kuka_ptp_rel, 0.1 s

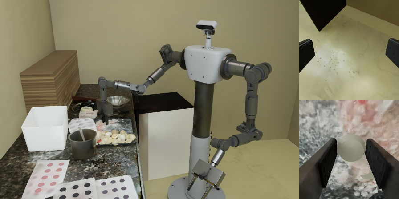R joints 151 -89 -57 -49 -30 104 -26, 609 -452 44, -1 -1 -100, 0 -100 1, 36. L joints -81 -89 104 -101 16 45 -20, 564 422 -82, 75 0 -66, -1 -100 -1, 94. Torso joints 428. Base. Camera 1473 1106 872, -60 -72 -34, -77 64 0

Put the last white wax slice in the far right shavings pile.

R: PTP_REL {A1 0.60, A2 0.45, A3 0.87, A4 0.96, A5 -0.56, A6 -0.66, A7 -0.33}
R: GRIP(25.3)
SET_base({forward 0.0, left 0.0, turn_left -0.17})
